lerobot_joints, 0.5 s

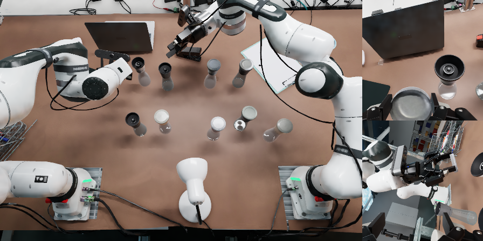R joints 10 66 42 -55 47 97 -36, 490 87 308, -63 77 -7, 28 14 -95, 89. L joints -1 -13 -25 -151 70 162 -82, 467 309 220, 64 9 -76, -10 -98 -19, 63. Camera -44 18 1044, 32 2 -95, -1 -100 -2
{"right_j1.pos": 10.5, "right_j2.pos": 66.3, "right_j3.pos": 42.1, "right_j4.pos": -54.5, "right_j5.pos": 47.2, "right_j6.pos": 96.9, "right_j7.pos": -36.4, "right_grip.pos": 100, "left_j1.pos": -1.2, "left_j2.pos": -13.2, "left_j3.pos": -25.2, "left_j4.pos": -151.4, "left_j5.pos": 69.6, "left_j6.pos": 162.4, "left_j7.pos": -82.2, "left_grip.pos": 71}

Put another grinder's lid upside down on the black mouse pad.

{"right_j1.pos": 13.1, "right_j2.pos": 65.0, "right_j3.pos": 40.8, "right_j4.pos": -51.9, "right_j5.pos": 42.4, "right_j6.pos": 95.0, "right_j7.pos": -39.9, "right_grip.pos": 100, "left_j1.pos": -0.5, "left_j2.pos": -7.2, "left_j3.pos": -17.3, "left_j4.pos": -150.9, "left_j5.pos": 51.5, "left_j6.pos": 163.2, "left_j7.pos": -59.3, "left_grip.pos": 25}
